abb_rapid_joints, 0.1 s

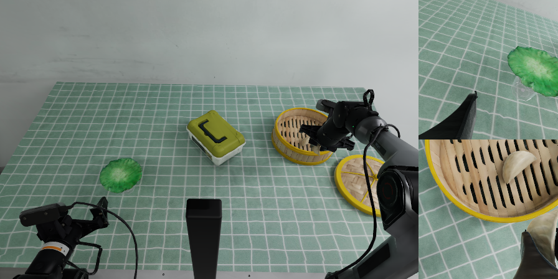R joints -3 95 -68 -1 46 20, 386 -323 124, 36 -3 -93, -36 -93 -11, 23. L joints 1 0 -1 3 27 -18, 171 307 130, 92 3 -39, 12 -97 22, 100. Camera -128 -4 739, 65 1 -76, 1 -100 1
T_ROB_R: MoveAbsJ [-3.3,94.9,-67.8,-0.8,45.5,19.7], vmax, fine, tool0;
T_ROB_R: g_MoveTo 23.5;
T_ROB_L: MoveAbsJ [0.5,0.1,-0.7,3.5,26.7,-17.8], vmax, fine, tool0;
T_ROB_L: g_MoveTo 99.8;

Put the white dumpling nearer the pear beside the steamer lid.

T_ROB_R: MoveAbsJ [-3.0,86.5,-45.9,3.9,30.3,9.3], vmax, fine, tool0;
T_ROB_R: g_MoveTo 0.0;
